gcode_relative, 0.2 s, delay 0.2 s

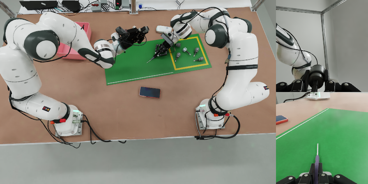R 470 -159 17, -54 74 -41, 81 59 0, 10. L 425 -48 368, 13 -83 55, -9 54 84, 30. Camera -174 26 1018, 31 -2 -95, -4 -100 1

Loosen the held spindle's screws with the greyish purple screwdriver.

T1 G91 G1 X0.0 Y0.4 Z-0.1 A0.0 B0.0 C0.0 S0.3
T2 G91 G1 X-0.4 Y-0.3 Z-0.4 A0.0 B0.0 C0.0 S0.0
